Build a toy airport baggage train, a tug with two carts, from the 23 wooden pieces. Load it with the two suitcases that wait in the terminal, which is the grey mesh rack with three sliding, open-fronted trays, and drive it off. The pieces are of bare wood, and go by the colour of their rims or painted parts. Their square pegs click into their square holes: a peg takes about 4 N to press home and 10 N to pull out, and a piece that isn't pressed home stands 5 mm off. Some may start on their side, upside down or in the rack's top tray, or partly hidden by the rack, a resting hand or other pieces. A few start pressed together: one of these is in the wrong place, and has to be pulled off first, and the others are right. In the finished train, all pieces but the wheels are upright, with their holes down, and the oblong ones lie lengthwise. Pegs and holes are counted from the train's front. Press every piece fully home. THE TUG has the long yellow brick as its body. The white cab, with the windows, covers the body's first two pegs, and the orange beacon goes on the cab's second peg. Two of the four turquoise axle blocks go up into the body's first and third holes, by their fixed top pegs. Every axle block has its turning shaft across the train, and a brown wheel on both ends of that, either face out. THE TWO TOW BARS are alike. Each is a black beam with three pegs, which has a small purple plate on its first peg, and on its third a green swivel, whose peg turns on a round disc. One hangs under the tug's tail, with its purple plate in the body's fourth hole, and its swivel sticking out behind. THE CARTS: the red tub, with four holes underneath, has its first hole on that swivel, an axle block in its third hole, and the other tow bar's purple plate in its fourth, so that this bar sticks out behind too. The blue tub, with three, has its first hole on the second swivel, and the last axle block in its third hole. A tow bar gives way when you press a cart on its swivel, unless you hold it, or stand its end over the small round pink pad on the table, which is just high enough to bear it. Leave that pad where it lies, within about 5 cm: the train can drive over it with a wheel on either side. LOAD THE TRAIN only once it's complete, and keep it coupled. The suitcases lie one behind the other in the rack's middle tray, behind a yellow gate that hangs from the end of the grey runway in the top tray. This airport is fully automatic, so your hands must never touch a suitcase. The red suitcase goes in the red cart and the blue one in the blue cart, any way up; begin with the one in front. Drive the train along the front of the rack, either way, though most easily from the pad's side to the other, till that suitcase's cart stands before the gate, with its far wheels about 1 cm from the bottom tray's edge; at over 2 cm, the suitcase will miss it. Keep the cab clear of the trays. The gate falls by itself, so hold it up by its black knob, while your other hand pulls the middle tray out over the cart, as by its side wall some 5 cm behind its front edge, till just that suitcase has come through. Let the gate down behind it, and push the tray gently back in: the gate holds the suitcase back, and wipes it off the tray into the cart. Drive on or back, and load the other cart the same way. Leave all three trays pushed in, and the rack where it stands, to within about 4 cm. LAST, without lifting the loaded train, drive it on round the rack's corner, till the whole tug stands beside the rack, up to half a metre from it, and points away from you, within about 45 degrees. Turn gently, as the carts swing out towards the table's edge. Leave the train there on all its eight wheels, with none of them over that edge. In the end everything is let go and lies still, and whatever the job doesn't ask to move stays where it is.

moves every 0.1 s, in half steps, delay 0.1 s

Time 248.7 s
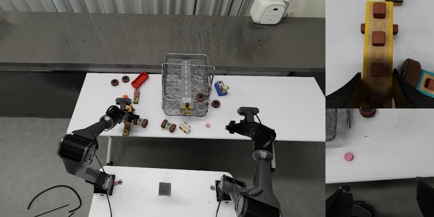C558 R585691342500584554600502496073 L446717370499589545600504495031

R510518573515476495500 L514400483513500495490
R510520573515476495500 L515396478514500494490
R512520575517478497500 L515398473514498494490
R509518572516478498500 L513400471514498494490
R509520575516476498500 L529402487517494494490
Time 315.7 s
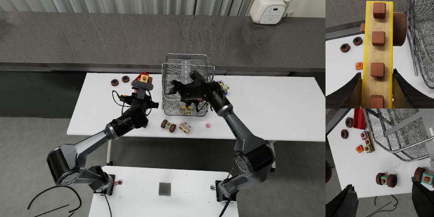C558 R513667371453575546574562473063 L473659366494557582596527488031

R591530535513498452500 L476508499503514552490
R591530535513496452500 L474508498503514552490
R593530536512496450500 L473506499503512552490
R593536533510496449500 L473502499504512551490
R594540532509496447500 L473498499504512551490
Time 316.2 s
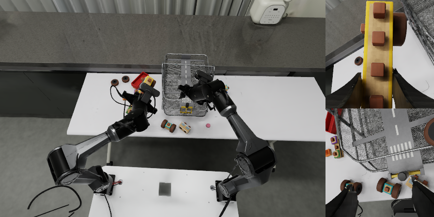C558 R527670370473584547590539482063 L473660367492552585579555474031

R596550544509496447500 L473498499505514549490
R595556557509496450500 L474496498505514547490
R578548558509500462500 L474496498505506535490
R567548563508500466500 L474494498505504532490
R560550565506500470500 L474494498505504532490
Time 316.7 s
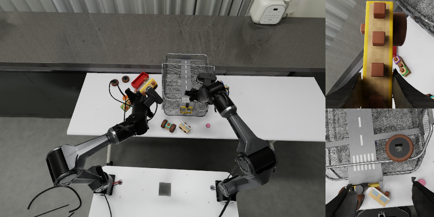C558 R540676372494588548598514488063 L472660367492547588557575466031

R557550562505498472500 L472494498505504532490
R547540553507500479500 L473494499507506537490
R538530544507500484500 L473492499507510542490
R532522539507502487500 L472492501507512545490
R531520537505502489500 L469492501508512546490
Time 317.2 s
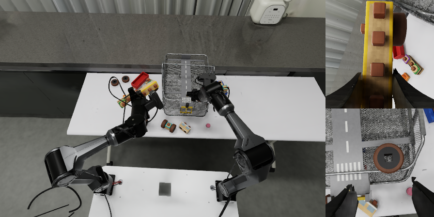C558 R544680376500588548599505490063 L472659367494542591535586463031

R531520537505502489500 L468492502508510546490
R529520536505502489500 L468492502508510546490
R529520536505504489500 L469492504508510546490
R529520536504504490500 L469492504508510546490
R529520536504504490500 L466492504508510546490
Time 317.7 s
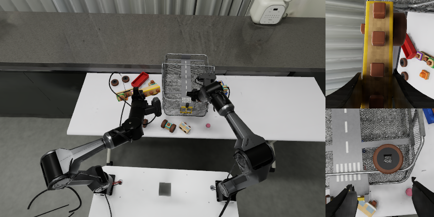C558 R544680376500587548599505491063 L473658367501536593502593464031

R529520536504504490500 L466492504508508546490
R529518536504504490500 L466492504508508546490
R529518536505504491500 L468492505508508546490
R529518536505504491500 L466494506508508546490
R528516535505504491500 L466494506508510546490
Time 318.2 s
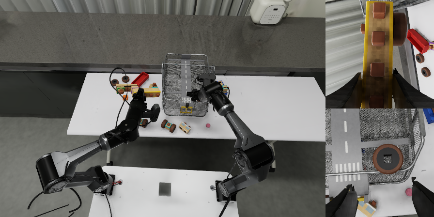C558 R544680376501588548599504491063 L473657367508532594468591472031

R528518535505504491500 L466496506508508546490
R528518535505504491500 L468496505507508545490
R528518535505504491500 L468502505508508544490
R528516535505504491500 L466508506508508544490
R528516535505504491500 L468514508507508542490
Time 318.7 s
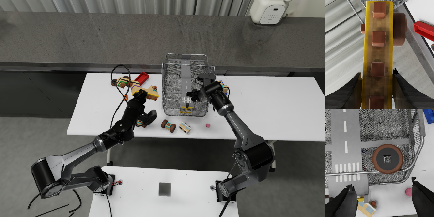C558 R544680376501588548599504491063 L473656367516529594439578486031

R525514529505502491500 L469518506505508541490
R520512525504502493500 L469514506504500531490
R519512524504502493500 L469512506503498525490
R520512522504502493500 L469512506503498525490
R520512522504502493500 L468510508502494518490
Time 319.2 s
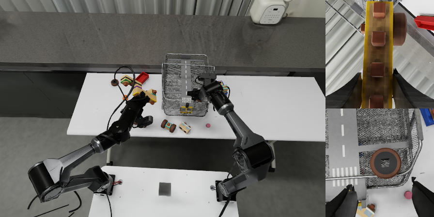C558 R545681377502587549599504490063 L473659367522529593421562499031

R519512524504502493500 L468506508500488508490
R519512524504502493500 L468504508499484501490
R519512521503502494500 L466502509499484501490
R519512521503502494500 L466502509497482500490
R519512521503502494500 L466502509497482500490
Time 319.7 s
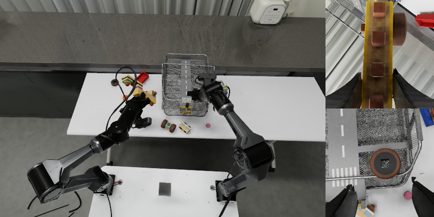C558 R545681377502587549599503490063 L473660367524529593418557503031

R518512522501502493500 L468502508499482499490
R518512522504502493500 L468502508499482499490
R518512522503502494500 L468502508497482497490
R519510521503502494500 L466504509497482497490
R519510521504502493500 L468504508497482497490
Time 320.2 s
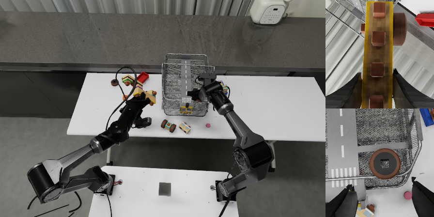C558 R545681378502587549599503490063 L473660367524529593418556504031

R519510521504502493500 L468502508497482497490
R519512521503502494500 L468502508499482499490
R518512522503502494500 L466504509499482499490
R519510521503502494500 L466504509497482497490
R517510519503502494500 L466504509496482499490
R516512521503502494500 L468502508496482499490
R516510521503502494500 L468502508497482497490
R516510521503502494500 L468502508497482497490
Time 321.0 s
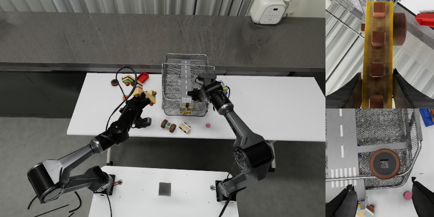C558 R545681378502587549599503490063 L473660367524529593417556504031

R519510521503502494500 L468502508497482497490
R517512519503502494500 L468502508497482497490
R516510521503502494500 L466502509497482497490
R516510521503502494500 L466502509497482497490
R516510521503502494500 L468502508497482497490
R516512521503502494500 L468502508497482497490
R516510521503502494500 L468502508497482497490
R516508518503502494500 L466502509497482497490
R515504517504502496500 L466502509497482497490
R515504517504500496500 L468502508497482497490
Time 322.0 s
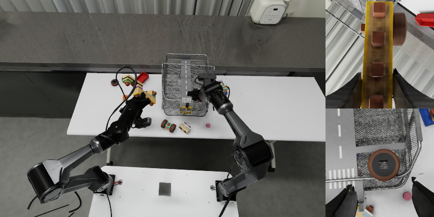C558 R546682378503587549599502490063 L473660367524529593417556504031

R513504515504500496500 L468502508497482497490
R513504515504500496500 L468502508497482497490
R512504514 L466502509497480497490
R512506514 L465502508497480497490
R516512521503502494500 L466502509497482497490
R518518525504502493500 L466502509497482497490
R519522529504502493500 L468502508497482497490
R518520528503502494500 L468502508497482497490
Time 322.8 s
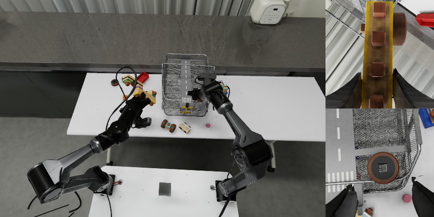C558 R546683380504587550599501490063 L473660367524529593417556504031

R518520525 L468502508497482497490
R516520524 L468502508497482497490
R513520524 L466502509497482497490
R512518522 L466502509497482497490
R513514518 L469502506497482497490
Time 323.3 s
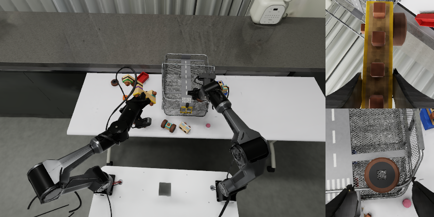C558 R547686382504587549599501489063 L473660367524529593417556504031

R514510514 L472502506497484497490
R514508514 L470502508497484497490
R513508512 L469502506497482497490
R513508512 L472502506497484497490
R513506512 L472502506497484497490
R513508512 L470502508497482497490
R514508511 L470502508497484497490
R514506511 L469502506497484497490
R513506512 L470502508497484497490
R513506512 L472502506497484497490
R513506512 L472502506497484497490
R513506512 L472502506497484497490
R513506512 L472502506497484497490
R513506512 L472502506497484497490
R513504510 L476500505499486499490
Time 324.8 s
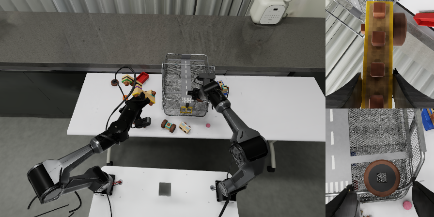C558 R547687383505587550599501489063 L472660367522529593417556502031

R509504505 L482500505499490499490
R503502503 L490498504
L496498502
L496496502
L496498502
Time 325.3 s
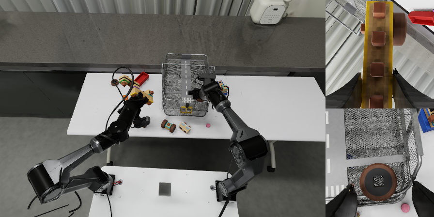C558 R549687384506586550599500489063 L470660367519530593418557498031

L496498502
L496496502
L496496502
L496496502
R499506501 L496496502
R496514504500498503500 L496496502
R497522509 L497498503
R497522511
R499520510
R497518509
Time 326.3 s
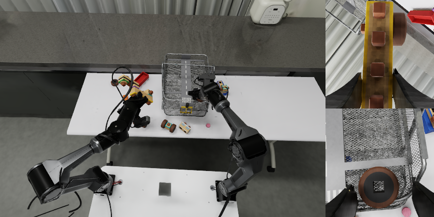C558 R549690386505586551599500490063 L469660367518530594418557497031

R497514506
R497512506
R497514506
R500512506
R500508503
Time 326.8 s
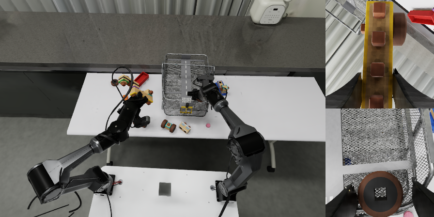C558 R548694387505586550599500490063 L469660367518530594418557497031

hold
hold
hold
hold
R499498499499500501475
R499498499499500501475
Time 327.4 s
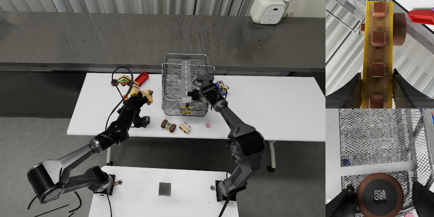C558 R549694388505586550599500490052 L469660367518530594418557497031

R499498499500500500487
R499498499500500500488
R499498499500500500488
R499498499500500500488
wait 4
R499486499
R499472499
R496452496
R491438495500498503490
R473430488500496514490
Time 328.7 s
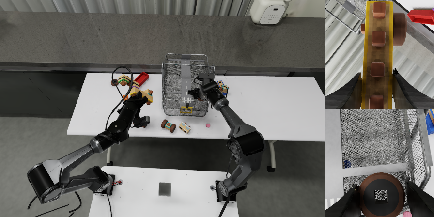C558 R549691388506586550599500489051 L469660368518530594418557497031

R454426481501494523490
R451436481503494523490
R440444476504492528490
R429452473504490534490
R440462479502490530490
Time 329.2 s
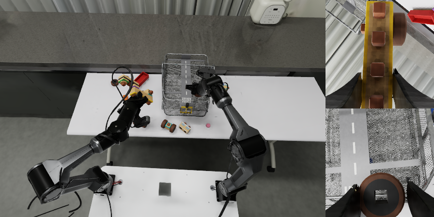C558 R541680385493586550599514491051 L469660368518530594418557497031

R432462479502490532490
R422458478505488538490
R436462483506490531490
R429460482506490534490
R420462476505490538490
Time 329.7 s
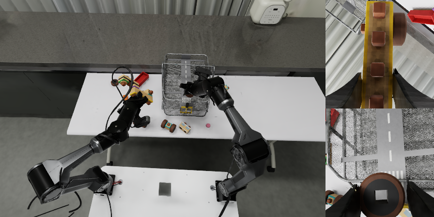C558 R529674381473582550594533496051 L469660368518530594418557497031

R433468480505492532490
R426464479505490538490
R419460478505490541490
R433464483505492535490
R427458481505492538490
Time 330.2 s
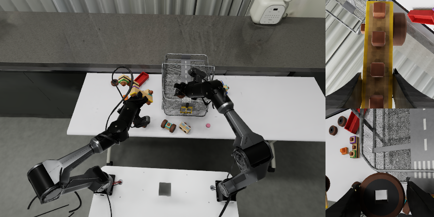C558 R515670377454574549585553501051 L469660368518530594418557497031

R422456478505490541490
R432460482507492537490
R434464482505492535490
R439468483504494534490
R443470484504494534490
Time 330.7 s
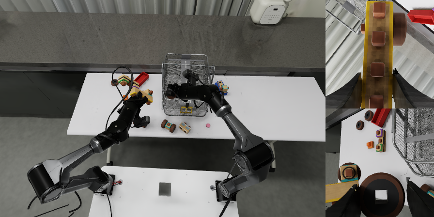C558 R505667373440565547575566505051 L469660368518530594418557497031

R449470487504496531490
R462470491505496524490
R466474492503498523490
R470478494503498520490
R472482492502500521490
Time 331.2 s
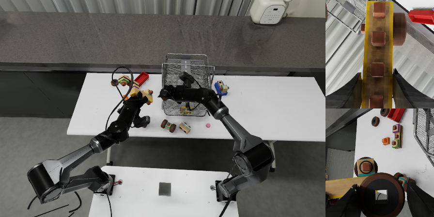C558 R498666371432557546567574508051 L469660368518530594418557497031

R472484492502500521490
R472484492502500521490
R473482494503498520490
R480478495502500516490
R484478496500500514490
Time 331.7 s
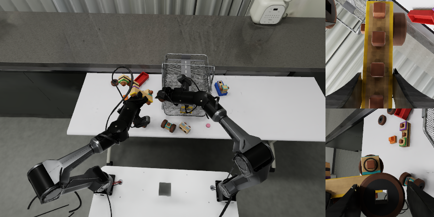C558 R495667371428552546562578509051 L469660368518530594418557497031

R487478496500500511490
R490478496500500511490
R490480496500500511490
R490480496500500511490
R490478496500500511490
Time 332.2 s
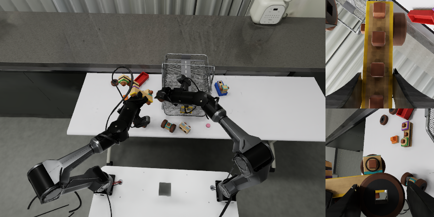C558 R494667370427551546561579509051 L469660368518530594418557497031

R490478496500500511490
R490478496499500510490
R490478496499500510490
R490478496499500510490
R490478496500500511490
R490478496500500511490
R490478496499500510490
R490478496499500510490
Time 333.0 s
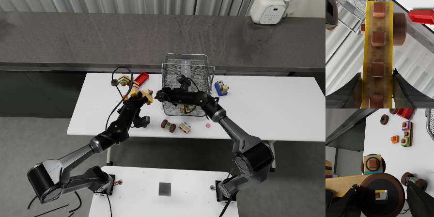C558 R494667370427551546561579509051 L469660368518530594418557497031

R490478496499500510490
R490478496499500510490
R490478496499500510490
R490478496499500510490
R490478496499500510490
R490478496500500511490
R491480497500500508490
R493482499502500507490
R496486499
R496488499
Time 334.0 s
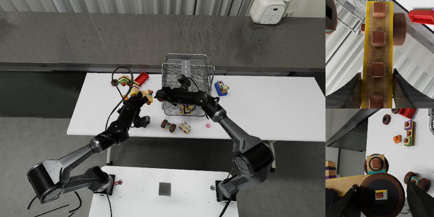C558 R493666370426549546559580508051 L469660368518530594418557497031

R496488499
R497488500
R497488500
R497492500
R497492500
R497492500
R495496511500500503490
R495500523497500503490
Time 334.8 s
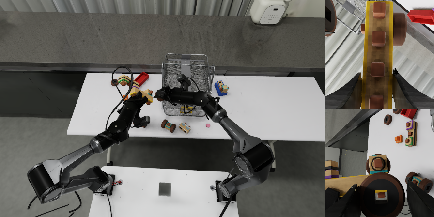C558 R493665370426548546558581509051 L469660368518530594418557497031

R488500536496500504490
R485506541493500504490
R487508540492500506490
R489506531493500507490
R492502526493500507490
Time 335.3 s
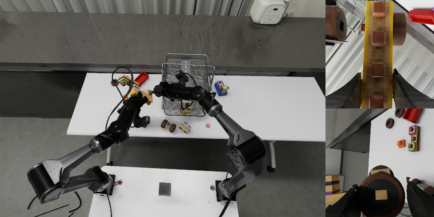C558 R491666377425548546557582507051 L469660368518530594418557497031

R493498521494498506490
R495496514
R493500504
R489502497
R490502496
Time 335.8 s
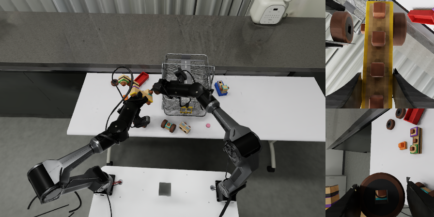C558 R489667381424547545555583506051 L469660368518530594418557497031

R487502496
R486502498
R490502499
R493498499
R496496499
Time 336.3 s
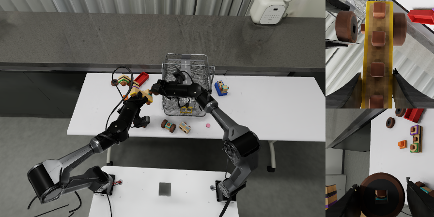C558 R488668380424548544555583506051 L469660368518530594418557497031

R496496499
R497498500
R497496500
hold
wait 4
R499500499504498501490
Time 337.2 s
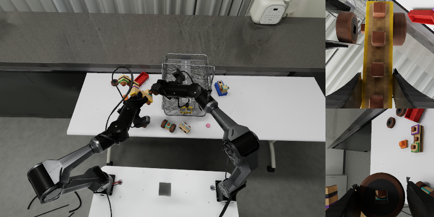C558 R487668380424547544555584505051 L469660368518530594418557497031

R500502500510494501490
R496506499508494500490
R493508496506494500490
R493510496
R493514496
